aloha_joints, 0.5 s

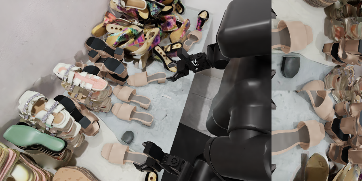R joints 49 -20 -5 -137 -12 36 8, 279 -242 109, 72 22 -66, 30 -95 1, 87. L joints 60 9 0 -141 9 28 9, 229 241 112, 77 1 -64, 1 -100 -1, 84. Camera 178 386 929, 22 -46 -86, -89 -45 0
[1.050, 0.156, 0.005, -2.454, 0.156, 0.492, 0.151, 0.78, 0.853, -0.350, -0.093, -2.385, -0.203, 0.628, 0.140, 0.82]

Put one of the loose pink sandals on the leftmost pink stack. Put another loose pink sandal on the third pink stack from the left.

[1.081, 0.166, -0.041, -2.439, 0.246, 0.473, 0.321, 0.79, 0.731, -0.454, -0.085, -2.296, -0.222, 0.675, 0.245, 0.81]
